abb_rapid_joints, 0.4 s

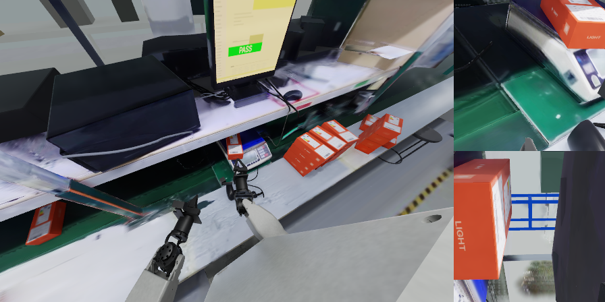R joints 27 -1 14 115 94 -37 -3, 454 -196 198, 92 -40 0, 0 0 100, 80. L joints -19 45 -28 -129 37 12 -5, 391 60 219, 72 -65 -27, -62 -76 17, 0. Torso joints -217. Base. Head -29 54. Camera 181 23 791, 52 -29 -81, -49 -87 0
T_ROB_R: MoveAbsJ [27.3,-0.6,14.0,114.6,94.2,-36.9,-3.0], vmax, fine, tool0;
T_ROB_R: g_MoveTo 79.6;
T_ROB_L: MoveAbsJ [-18.9,44.7,-28.3,-128.6,36.7,11.9,-4.9], vmax, fine, tool0;
T_ROB_L: g_MoveTo 0.0;
Set_torso [-216.7];
Set_base [0.0,0.0,0.0];
Set_head [-28.8,54.1];

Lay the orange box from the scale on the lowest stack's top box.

T_ROB_R: MoveAbsJ [26.9,-3.3,10.4,110.6,87.7,-31.8,-7.8], vmax, fine, tool0;
T_ROB_R: g_MoveTo 81.2;
Set_base [-0.1,-0.1,0.0];
